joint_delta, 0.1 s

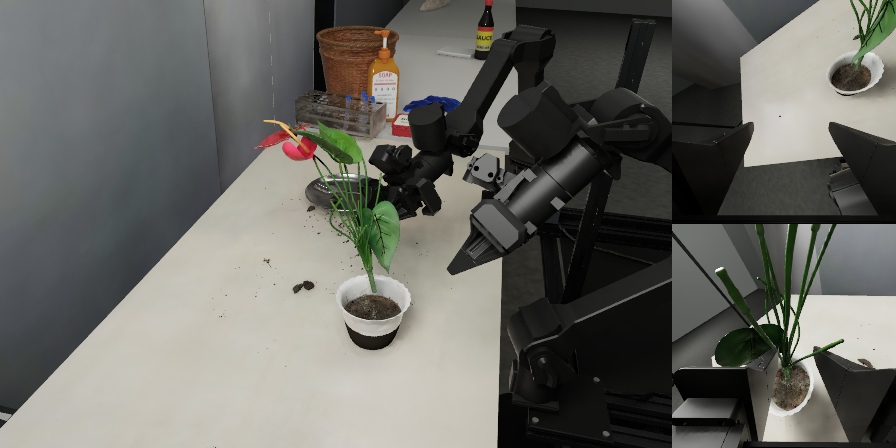R joints 58 108 61 26 1 25, 288 154 193, 51 78 -36, 68 -62 -39, 35. L joints 15 32 64 -80 -4 37, 126 346 268, 62 25 -75, -19 -88 -44, 86. Camera 135 946 669, 22 -83 -51, -97 -25 0

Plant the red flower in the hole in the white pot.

R502510495522499499465
